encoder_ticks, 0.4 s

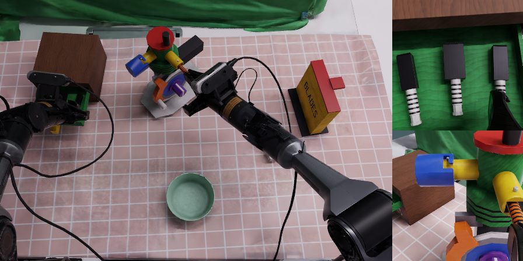R joints 29 99 -62 -36 -19 31, 423 6 210, 70 65 -29, 68 -73 -1, 8. L joints 5 89 -56 -16 29 23, 389 306 110, 54 -8 -84, -14 -99 0, 21. Camera 10 -3 912, 37 -1 -93, 1 -100 1
2381,3177,1339,1642,1827,2396,8,2101,3062,1413,1869,2381,2306,21

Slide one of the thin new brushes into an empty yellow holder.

2371,3125,1411,1654,1807,2372,0,2101,3061,1413,1869,2381,2306,21
